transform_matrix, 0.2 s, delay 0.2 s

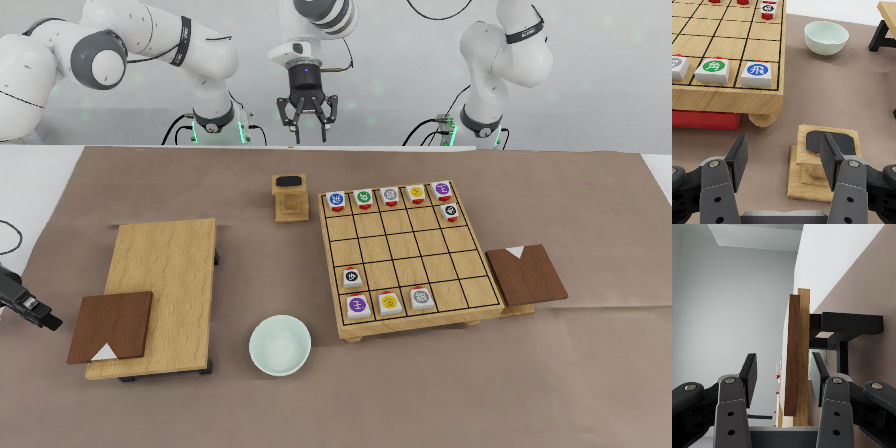R 730 -557 136, 44 90 -2, 6 -5 -100, 45. L 311 -99 183, 82 11 -56, 17 -98 6, 57. Camera 1052 -54 873, -59 1 -81, 0 100 2
right matrix: 0.896 0.056 0.441 0.730 -0.439 -0.046 0.897 -0.557 0.071 -0.997 -0.016 0.136; gripper: 0.045
left matrix: 0.549 0.172 0.818 0.311 0.144 -0.983 0.110 -0.099 0.823 0.058 -0.565 0.183; gripper: 0.057

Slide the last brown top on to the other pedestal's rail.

right matrix: 0.891 -0.001 0.453 0.727 -0.453 0.005 0.891 -0.534 -0.003 -1.000 0.004 0.125; gripper: 0.044
left matrix: 0.410 0.103 0.906 0.303 0.054 -0.995 0.089 -0.148 0.910 0.013 -0.414 0.150; gripper: 0.058
